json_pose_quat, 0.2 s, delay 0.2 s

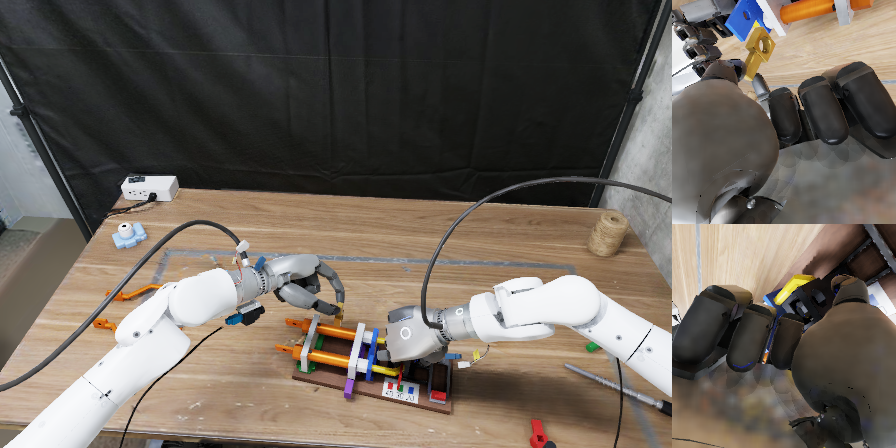R 433 -73 70, 56 -11 -82, -19 -98 0, 39, tips -75 -139 231, -72 -187 231, -31 -138 134, -12 -143 127, 7 -146 125. L 457 55 181, -22 -66 -72, 98 -15 -16, 10, tips -47 161 216, -49 180 218, -18 147 127, 0 152 117, 17 159 112. Camera -65 50 836, 75 2 -66, 4 -100 1
{"right": {"position": [0.433, -0.073, 0.070], "rotation": [0.027, 0.949, -0.092, 0.299], "gripper": 0.039, "thumb": [-0.075, -0.139, 0.231], "index": [-0.072, -0.187, 0.231], "middle": [-0.031, -0.138, 0.134], "ring": [-0.012, -0.143, 0.127], "little": [0.007, -0.146, 0.125]}, "left": {"position": [0.457, 0.055, 0.181], "rotation": [0.183, 0.682, 0.628, -0.327], "gripper": 0.010, "thumb": [-0.047, 0.161, 0.216], "index": [-0.049, 0.180, 0.218], "middle": [-0.018, 0.147, 0.127], "ring": [0.000, 0.152, 0.117], "little": [0.017, 0.159, 0.112]}}

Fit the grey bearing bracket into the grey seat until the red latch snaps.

{"right": {"position": [0.419, -0.071, 0.091], "rotation": [0.028, 0.950, -0.092, 0.298], "gripper": 0.047, "thumb": [-0.076, -0.136, 0.231], "index": [-0.073, -0.190, 0.232]}, "left": {"position": [0.458, 0.055, 0.181], "gripper": 0.000, "ring": [0.000, 0.153, 0.117]}}
